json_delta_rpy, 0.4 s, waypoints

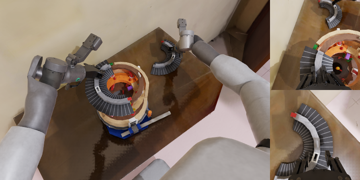R 525 -578 63, 37 -33 -87, -66 -75 0, 38. L 556 -134 262, 19 -64 -74, -96 -29 0, 16. Camera 130 48 901, 37 -31 -88, -65 -76 0

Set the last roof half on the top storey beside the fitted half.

{"right": {"position": {"x": 0.0, "y": -0.1, "z": 0.0}, "rotation": {"roll": 0.1, "pitch": 0.0, "yaw": -0.1}, "grip": 0.53}, "left": {"position": {"x": -0.2, "y": -0.6, "z": -3.6}, "rotation": {"roll": -0.2, "pitch": -0.1, "yaw": -0.2}, "grip": 0.00}}
